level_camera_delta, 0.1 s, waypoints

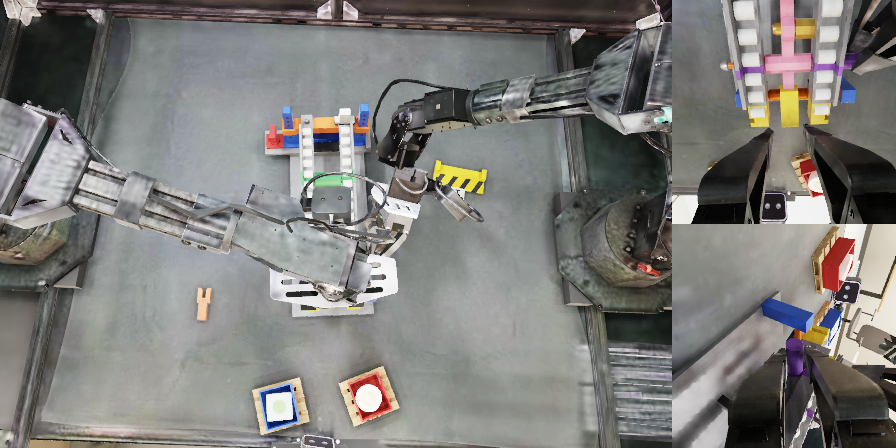R 66 716 159, -21 58 -79, 2 -80 -59, 12. L 3 673 105, -1 100 4, 100 1 6, 23. Camera 784, 1 96 29, 100 -1 0

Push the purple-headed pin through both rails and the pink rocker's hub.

R500500500500500500488 L503492499500501499501
